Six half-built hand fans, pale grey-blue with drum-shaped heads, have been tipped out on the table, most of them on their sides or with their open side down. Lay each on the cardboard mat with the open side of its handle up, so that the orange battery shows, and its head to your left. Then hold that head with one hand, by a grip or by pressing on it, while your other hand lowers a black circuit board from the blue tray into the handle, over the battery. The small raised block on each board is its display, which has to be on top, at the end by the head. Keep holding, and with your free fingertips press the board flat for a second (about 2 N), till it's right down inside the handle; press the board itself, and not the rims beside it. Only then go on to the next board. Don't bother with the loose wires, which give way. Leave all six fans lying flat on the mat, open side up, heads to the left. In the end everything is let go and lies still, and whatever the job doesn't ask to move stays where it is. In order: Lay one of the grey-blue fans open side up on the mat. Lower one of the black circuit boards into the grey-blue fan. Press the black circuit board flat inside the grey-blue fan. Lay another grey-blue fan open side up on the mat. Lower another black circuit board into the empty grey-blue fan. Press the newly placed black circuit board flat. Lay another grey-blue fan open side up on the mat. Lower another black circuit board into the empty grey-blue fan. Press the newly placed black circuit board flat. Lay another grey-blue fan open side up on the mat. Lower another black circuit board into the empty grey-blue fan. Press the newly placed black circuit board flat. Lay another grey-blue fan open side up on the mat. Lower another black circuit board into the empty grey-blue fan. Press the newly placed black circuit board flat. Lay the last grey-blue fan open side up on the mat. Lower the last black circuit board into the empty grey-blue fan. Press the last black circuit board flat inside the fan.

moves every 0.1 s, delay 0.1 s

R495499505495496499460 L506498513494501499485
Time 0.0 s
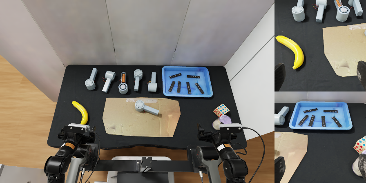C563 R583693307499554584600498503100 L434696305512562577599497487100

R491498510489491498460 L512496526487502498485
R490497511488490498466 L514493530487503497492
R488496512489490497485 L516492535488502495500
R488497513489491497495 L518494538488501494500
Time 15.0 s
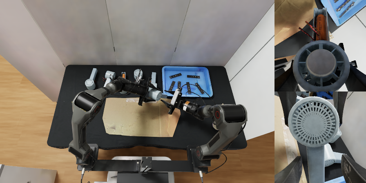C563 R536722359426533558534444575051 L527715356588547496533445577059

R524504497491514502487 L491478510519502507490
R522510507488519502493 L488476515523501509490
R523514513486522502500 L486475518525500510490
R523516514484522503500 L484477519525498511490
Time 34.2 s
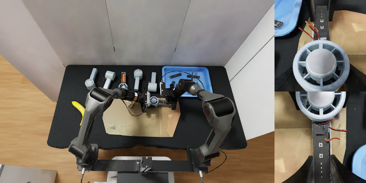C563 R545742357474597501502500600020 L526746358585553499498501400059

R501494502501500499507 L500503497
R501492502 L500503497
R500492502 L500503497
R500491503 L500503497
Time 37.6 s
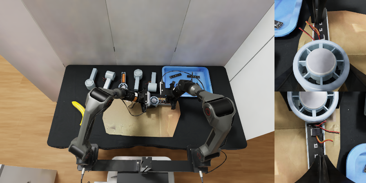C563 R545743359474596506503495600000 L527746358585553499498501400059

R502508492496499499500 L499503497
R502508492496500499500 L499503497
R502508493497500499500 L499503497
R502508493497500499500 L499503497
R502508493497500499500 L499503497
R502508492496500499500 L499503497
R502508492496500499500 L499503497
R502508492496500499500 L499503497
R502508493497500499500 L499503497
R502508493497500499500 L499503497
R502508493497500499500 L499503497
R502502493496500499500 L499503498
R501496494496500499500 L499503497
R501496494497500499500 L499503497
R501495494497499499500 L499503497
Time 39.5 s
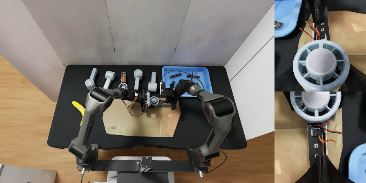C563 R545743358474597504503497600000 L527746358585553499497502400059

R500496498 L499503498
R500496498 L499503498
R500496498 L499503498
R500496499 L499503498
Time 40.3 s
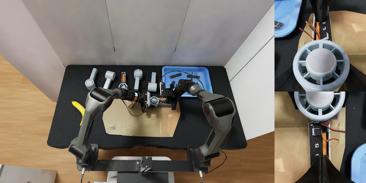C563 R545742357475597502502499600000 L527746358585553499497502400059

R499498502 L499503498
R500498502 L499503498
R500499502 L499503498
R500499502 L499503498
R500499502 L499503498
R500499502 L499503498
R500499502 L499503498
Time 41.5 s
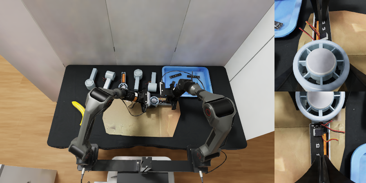C563 R545741357475597501501499600000 L527746358585553499497502400059

R488492499488501505513 L499503498
R486498498486501506510 L499503498
R487502497485501506500 L499503498
R490504497487501505500 L499503498
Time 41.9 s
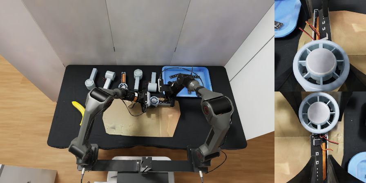C563 R541737358471595494501507600013 L527746358585553499497502400059

R492504497488501504500 L499503498
R492504498489501504500 L499503498
R492505498489502504500 L499503498
R495504498492502503500 L499503498
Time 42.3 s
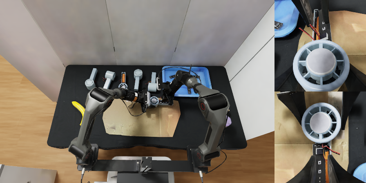C563 R537738358466592482501519598013 L527746358585553499497502400059

R496504498493501502500 L499503498
R497504499494501502500 L499503498
R498504499495501502500 L499503498
R500504498496501501500 L499503498
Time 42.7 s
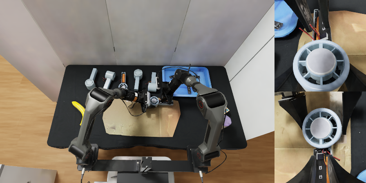C563 R536738358464591478501524597013 L527746358585553499497502400059

R501503499497501501500 L499503498
R501503499497501500500 L499503498
R501503499 L499503498
R501503499 L499503498
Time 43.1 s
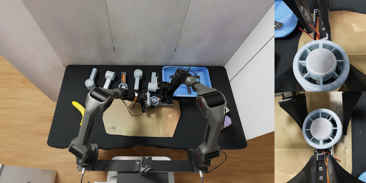C563 R536738357463590476501526597013 L527746358585553499497502400059

L499503498
L499503498
L499503498
L499503498
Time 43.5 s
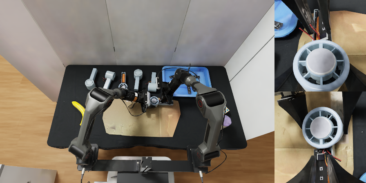C563 R536739357463590475502527596013 L527746358585553499497502400059

L499503498
L499503498
L499503498
R500502499 L499503498
R500505499 L499503498
R500507498 L499503498
R500509498 L499503498
R500509498 L499503498
R500509498 L499503498
R500507498 L499503498
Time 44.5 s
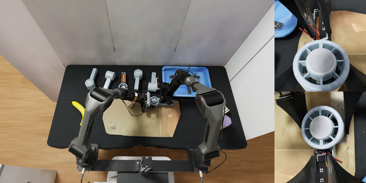C563 R536741357463589475502528596013 L527746358585553499497502400059

R500506499 L499503498
R500505499 L499503498
R500504499 L499503498
R501503499 L499503498
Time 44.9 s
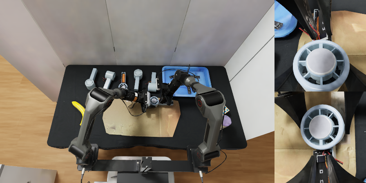C563 R536741356463589475502528596013 L527746358585553499497502400059

R500503499 L499503498
R500503500 L499503498
L499503498
R501501500500500500493 L499503498
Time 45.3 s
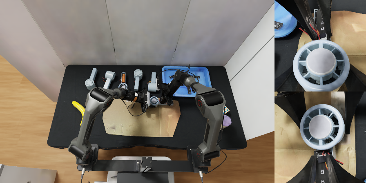C563 R536742357463589475502528596013 L527746358585553499497502400059

R501501499500500500493 L499503498
R501501498 L499503498
R501501498 L499503498
R501501498 L499503498
L499502498
R500500498 L499502498
R500497498 L499502498
R501495498 L499502498
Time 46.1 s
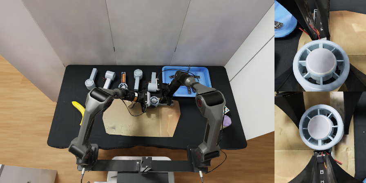C563 R536742357462589476502527596010 L527746358585553499497502400059

R501494499503500500491 L499502498
R501492499506500500491 L499502498
R500493502511500500491 L499502498
R500494504515500499491 L499502499
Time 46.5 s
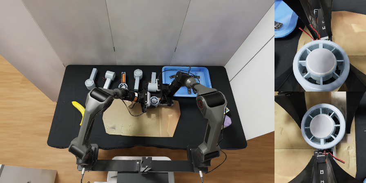C563 R536742356462590479503524597010 L527746358585553498497501400059

R500493506517500499491 L498503500
R500493507518500500491 L498503500
R500493508516500500491 L498502500
R500493509515500500491 L498502500
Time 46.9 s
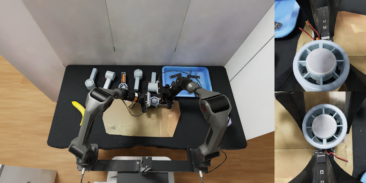C563 R536741355463593491503511599010 L527746358585553498497501400059

R499493509510500500491 L499502500
R499493508507500500491
R498493508504500501491
R499493508504501501491
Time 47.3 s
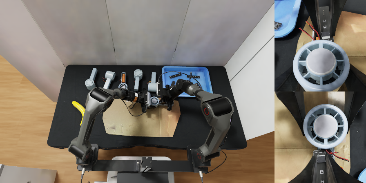C563 R536741355464593499502502600010 L527746358585553498497501400059

R499493507504501501491
R498493507503501501491
R498494506
R499495505
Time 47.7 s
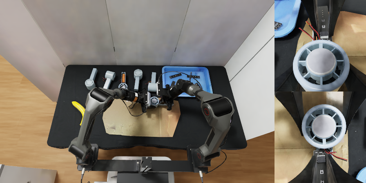C563 R536741356464593500502501600010 L527746358585553498497501400059

R499495505
R499496504
R499497503
hold
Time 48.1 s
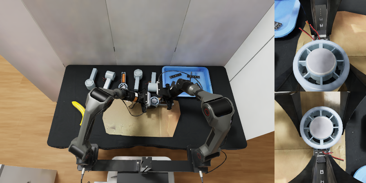C563 R536740357463593501502499600010 L527746358585553498497501400059

hold
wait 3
R500503500
R501505500500502500491
R500506499
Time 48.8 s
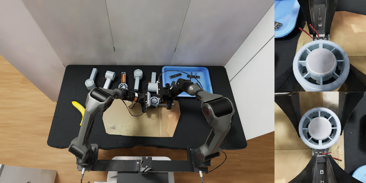C563 R536740357463593502502499600010 L527746358585553498497501400059

R501508499
R501508497
R501507496
R501507495
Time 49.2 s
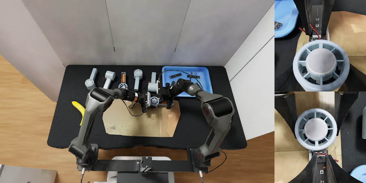C563 R536740358463593504504497600010 L527746358585553498497501400059

R501507495
R502508495
R501507495
R501506496
R501505497
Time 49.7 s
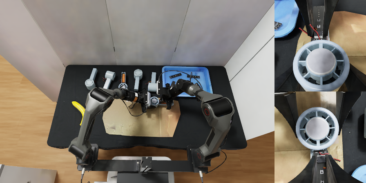C563 R536741358463593503504498600010 L527746358585553498497501400059

R500503498
hold
hold
hold
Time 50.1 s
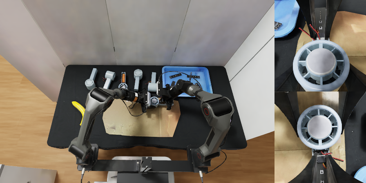C563 R536742357463593503504499600010 L527746358585553498497501400059

hold
R500501500
R500503500
R500503500
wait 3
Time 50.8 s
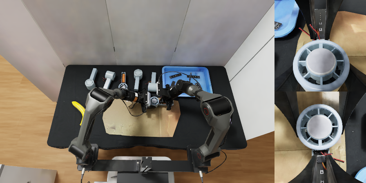C563 R536742357463593503504499600010 L527746358585553498497501400059

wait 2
R500500500500500500514
R500500500500500500510
R500500500500500500507
hold
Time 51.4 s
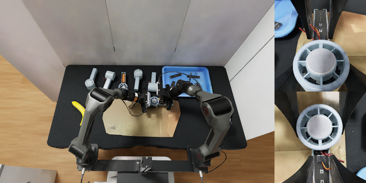C563 R536742357463593503504499600019 L527746358585553498497501400059

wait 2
R500499500
R501498500
R504497500500500499500
R507495499
R514496499501500496500
R518496500501499495500
R517496500501499495500
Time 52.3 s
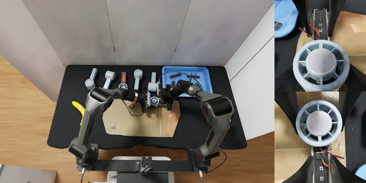C563 R538743357465594503503498600019 L527746358585553498497501400059

R515496500501500496500
R512496498500500497500
R512497498500500497500
R512497498500499497500
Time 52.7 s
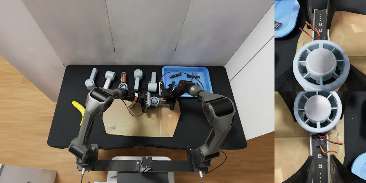C563 R542743357469595504503497600019 L527746358585553498497501400059

R511497498500499497481
R511498498500500498481
R508498498500500499494
R506497498
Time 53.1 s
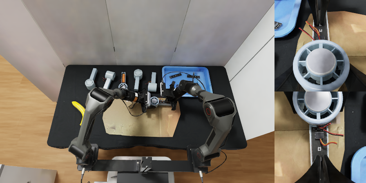C563 R545743357471596504502497600000 L527746358585553498497501400059

R504497498
R504497499
R503497499
R503497499
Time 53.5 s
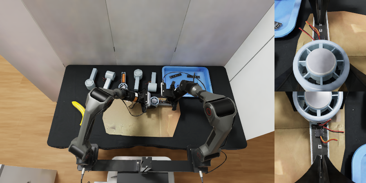C563 R545743357471596504503497600000 L527746358585553498497501400059

R502497499
R501498499
hold
hold
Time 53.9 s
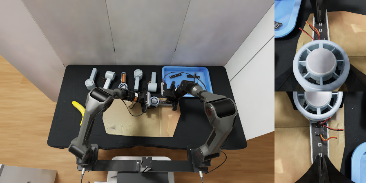C563 R546743357471596504503497600000 L527746358585553498497501400059

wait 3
R500501500
R500503499
R500503499
R500503500
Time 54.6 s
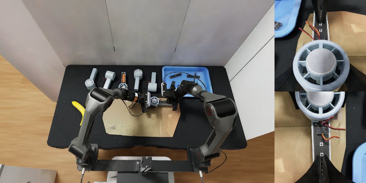C563 R546743356471596503502497600000 L527746358585553498497501400059

R500504500
R500505499
R500506498
R501507497
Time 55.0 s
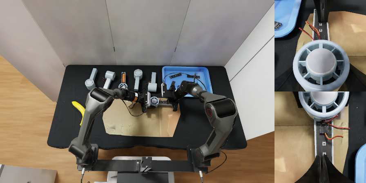C563 R546743356471596503501497600000 L527746358585553498497501400059

R501507497
R500507497
R500507497
R500507497
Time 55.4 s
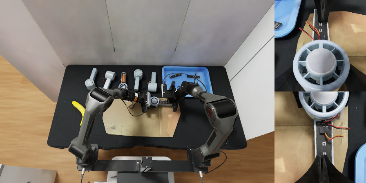C563 R546743356471596504501496600000 L527746358585553498497501400059

R501507497
R501507497
R500507497
R500506497
R501506497
R501506497
R500506497
R500506497
R500506497
R500506498
R501506498
R501506497
R500506497
R500506497
R500505498
R501506498
R500506497
R500506497
R500506498
R500506497
R500506497
R500506498
R501506498
R500506499
R499505501
R499505501
R500505501
R500505501
R500505501
R499505501
R499505501
R500505501
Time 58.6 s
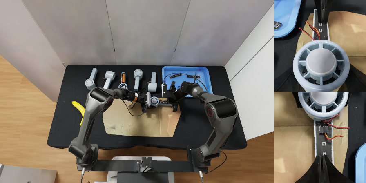C563 R546743356470595505502496600000 L527746358585553498497501400059

R500505501
R500505501
R500505501
R500505501
R500505501
R500505501
R500505501
R499505501
R500505501
R500505501
R500505501
R499505501
R500505501
R500505501
R499505500
R500505500
R500499500
R500493501 L499501501500500499490
R499483500
R499473500 L499501501501500497490
R500462499500505501540 L499501501501500497529
